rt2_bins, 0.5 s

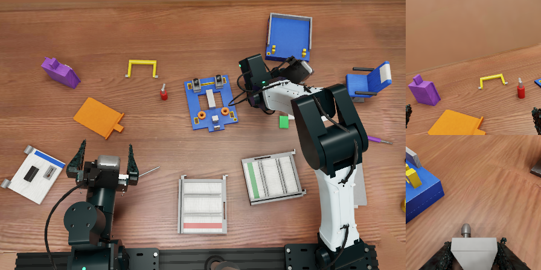R 476 -236 16, 47 -73 -50, -84 -54 1, 30. L 242 246 186, 100 -4 -8, -6 -97 -24, 90. Camera 18 46 899, 33 -1 -95, -3 -100 0

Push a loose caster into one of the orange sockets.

0 111 158 157 178 139 135 201 128 128 128 128 128 128 0
